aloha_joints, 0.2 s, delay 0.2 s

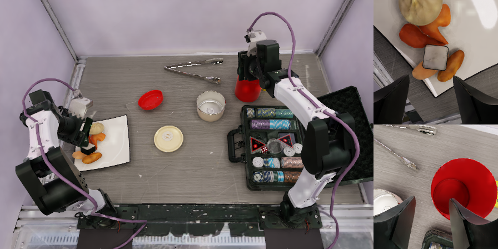R joints 14 99 79 -11 0 -1, 490 -183 192, 83 22 -52, 25 -97 0, 44. L joints 30 82 62 -55 18 51, 251 419 110, 36 -15 -92, -41 -91 -2, 58. Camera -178 8 943, 50 3 -86, 0 -100 -3
[0.515, 1.427, 1.075, -0.959, 0.311, 0.897, 0.66, 0.242, 1.734, 1.384, -0.192, -0.006, -0.012, 0.50]

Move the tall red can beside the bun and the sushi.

[0.522, 1.432, 1.076, -0.975, 0.353, 0.922, 0.65, 0.235, 1.743, 1.420, -0.126, 0.009, 0.001, 0.50]
